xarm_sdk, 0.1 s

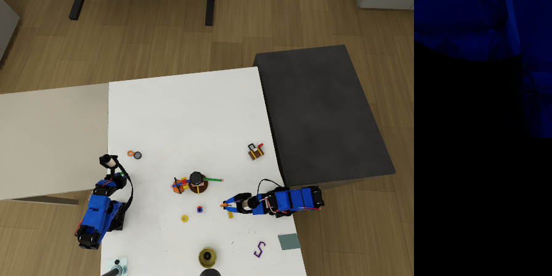R -7 -105 94, 0 88 -48, 100 -2 -3, 9. L 148 289 46, 49 -7 -87, 18 98 2, 25. Camera -25 -43 894, 33 -1 -94, -8 -100 -1
right.set_servo_cartesian([-6.9, -104.9, 93.7, -176.8, -61.2, 86.3])
right.set_gripper_position(70)
left.set_servo_cartesian([147.9, 288.6, 45.5, 178.6, 29.6, 168.8])
left.set_gripper_position(183)

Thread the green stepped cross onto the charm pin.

right.set_servo_cartesian([-7.1, -105.0, 93.8, -176.8, -61.3, 86.4])
right.set_gripper_position(0)
left.set_servo_cartesian([150.6, 278.7, 49.7, 178.6, 30.5, 166.5])
left.set_gripper_position(108)
